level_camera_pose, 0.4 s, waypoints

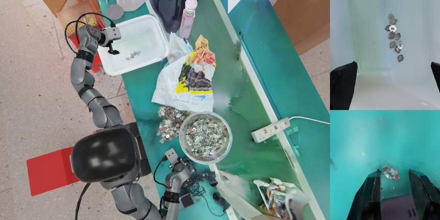R 56 862 -123, -10 98 15, 84 1 53, 30. L -248 704 464, 36 89 29, 26 21 -94, 79. Camera 875, 0 98 18, 100 0 0
R514716219490598515584501553030 L438676366536589529526521406079

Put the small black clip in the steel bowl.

R513717218490598515585501553026 L438676366536589529526521406080
